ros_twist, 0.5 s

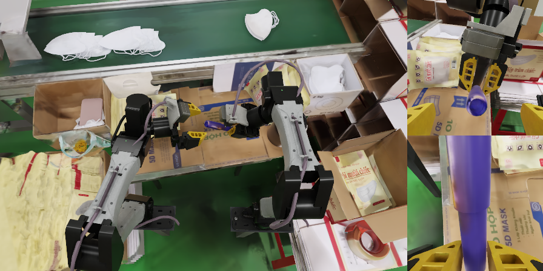R 251 -83 201, 4 65 -76, 99 7 11, 18. L 233 13 267, 23 -96 -18, -96 -25 9, 73. Camera -117 -5 967, 41 1 -91, 2 -100 0

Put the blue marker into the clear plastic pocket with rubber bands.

right_twist: {linear: {x: 0.000, y: 0.000, z: 0.000}, angular: {x: 0.00, y: 0.00, z: 0.00}}
right_gripper: {position: 0.000}
left_twist: {linear: {x: 0.005, y: -0.028, z: -0.026}, angular: {x: 0.01, y: 0.00, z: 0.01}}
left_gripper: {position: 0.072}
